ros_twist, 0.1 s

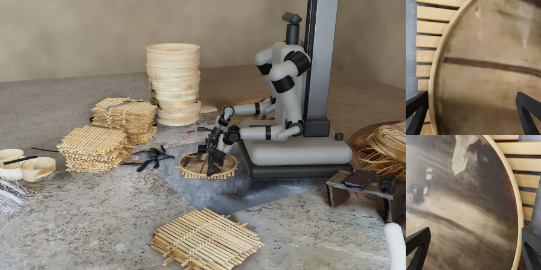R 411 -162 36, 46 33 -83, 8 -94 -33, 90. L 421 63 32, 46 -27 -85, -11 -96 24, 90. Base. Camera 554 1964 908, -5 -94 -34, -100 5 0

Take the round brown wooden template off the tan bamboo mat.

right_twist: {linear: {x: -0.001, y: -0.054, z: 0.036}, angular: {x: -0.18, y: 0.04, z: -0.05}}
right_gripper: {position: 0.089}
left_twist: {linear: {x: 0.004, y: 0.052, z: 0.035}, angular: {x: 0.12, y: 0.00, z: 0.05}}
left_gripper: {position: 0.089}
cmd_vel: {linear: {x: 0.000, y: 0.000}, angular: {z: 0.00}}
